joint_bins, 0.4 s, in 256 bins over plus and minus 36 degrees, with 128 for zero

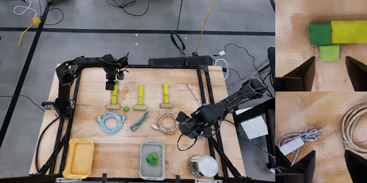R joints 29 75 55 -69 0 -31, -95 -277 128, 0 1 -100, 48 88 1, 37. L joints 39 118 80 -59 -6 38, 219 197 37, -1 15 -99, -100 0 1, 37. Camera -298 11 1043, 41 0 -91, 2 -100 1

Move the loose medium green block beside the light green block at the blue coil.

128 128 128 128 128 128 117 122 121 144 105 129 121 116
